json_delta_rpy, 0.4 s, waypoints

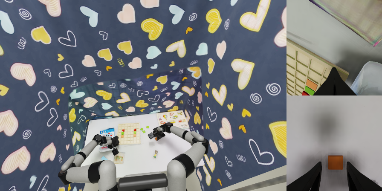R 421 -148 28, -12 21 -97, 89 45 -1, 37. L 398 198 18, 15 -36 -92, -28 88 -39, 0. Camera -87 -1 1164, 67 -4 -74, -8 -100 -1

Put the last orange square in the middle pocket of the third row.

{"right": {"position": {"x": 1.0, "y": 0.9, "z": -12.9}, "rotation": {"roll": 0.1, "pitch": -0.1, "yaw": -0.7}, "grip": 0.48}, "left": {"position": {"x": -3.0, "y": 1.0, "z": -2.9}, "rotation": {"roll": 0.7, "pitch": 0.4, "yaw": 0.9}}}
